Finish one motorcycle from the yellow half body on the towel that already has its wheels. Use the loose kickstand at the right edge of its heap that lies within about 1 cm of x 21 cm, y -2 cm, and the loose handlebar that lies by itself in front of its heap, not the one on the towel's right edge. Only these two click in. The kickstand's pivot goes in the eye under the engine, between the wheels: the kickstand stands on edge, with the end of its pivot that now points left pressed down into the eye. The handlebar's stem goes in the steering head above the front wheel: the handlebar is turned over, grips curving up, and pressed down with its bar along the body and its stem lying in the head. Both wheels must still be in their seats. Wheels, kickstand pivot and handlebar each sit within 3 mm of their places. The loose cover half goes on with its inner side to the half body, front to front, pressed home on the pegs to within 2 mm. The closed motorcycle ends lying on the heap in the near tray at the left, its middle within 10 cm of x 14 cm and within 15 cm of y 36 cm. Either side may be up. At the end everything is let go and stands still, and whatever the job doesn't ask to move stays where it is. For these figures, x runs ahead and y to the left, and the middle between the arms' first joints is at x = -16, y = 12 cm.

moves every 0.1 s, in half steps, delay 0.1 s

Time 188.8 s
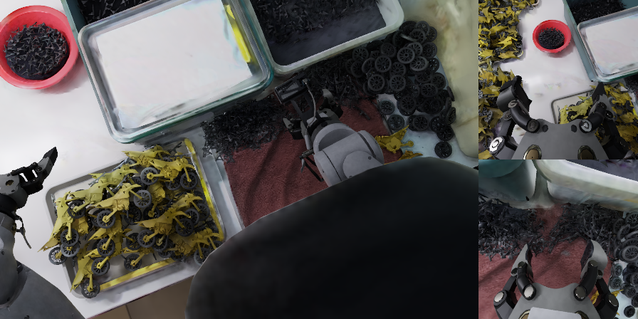C582 R533726317481578560584481551099e604681227 L399683286489556582599500512121e457680184

R493498508511482493500
R493498508511484493500
R492500506511484493500
R495500503506490496500
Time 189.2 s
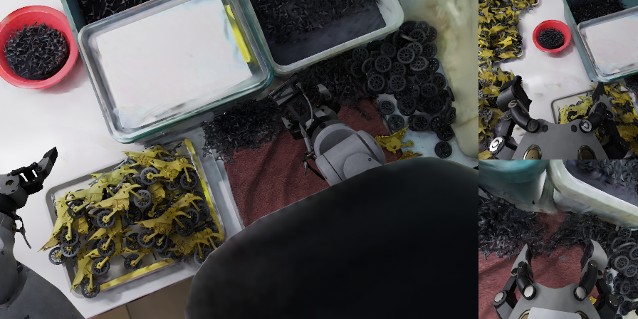C582 R531724320477573564577474558099e607680229 L399683286489556582599500512121e457680184

R497502501504490495500
R494502504506488496500
R494502504505492497500
R497508501
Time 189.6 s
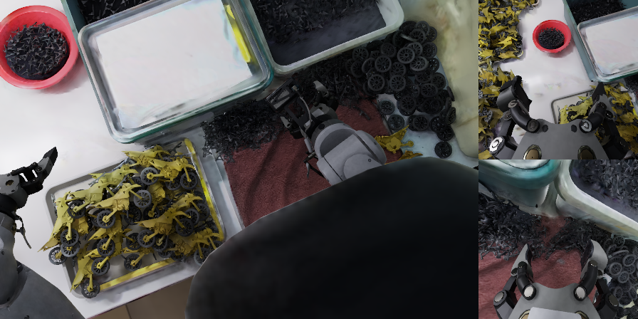C582 R530724320474572565573470562099e608680231 L399683286489556582599500512121e457680184

R498510499
R500510500
R498510499
R498508499
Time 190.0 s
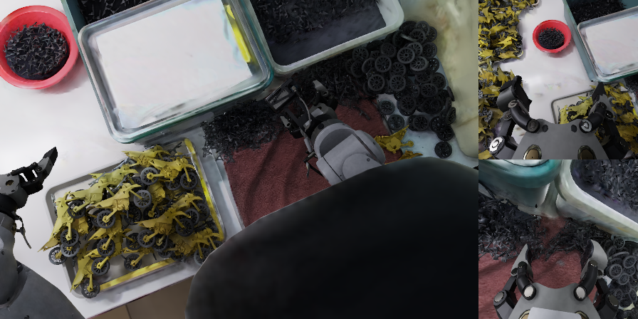C582 R530725321474571565572469562099e608679231 L399683286489556582599500512121e457680184

R499506497
R497504497
R497504497
R499504497
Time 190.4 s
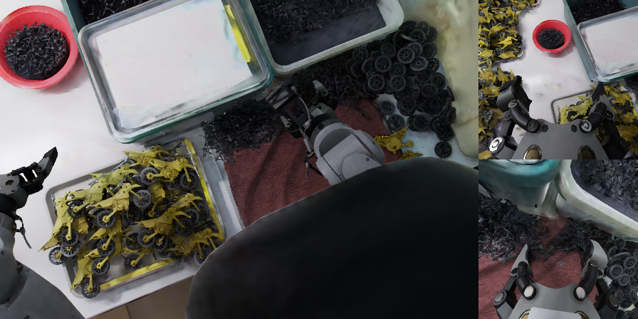C582 R530726321474572565572470562099e608680231 L399683286489556582599500512121e457680184

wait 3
R500502500
R500504500
R503506499
R503506499501498498500
